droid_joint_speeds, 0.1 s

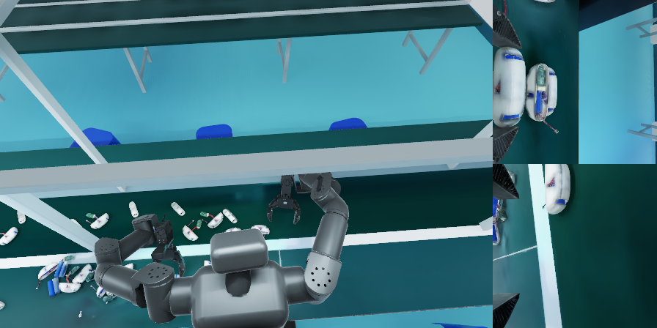R joints -89 -30 135 -55 154 68 -69, 340 -213 91, -58 11 -81, -19 -98 0, 108. L joints -49 58 -91 -78 13 -72 -102, 128 327 62, -78 -1 -63, 1 100 -2, 96. Camera -124 -33 1388, 54 -2 -84, -6 -100 -2

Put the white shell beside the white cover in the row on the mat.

[0.00, 0.00, 0.00, 0.00, 0.00, 0.00, 0.00, 0.00, -0.01, -0.06, -0.08, 0.13, 0.08, -0.02, -0.05, 0.25]
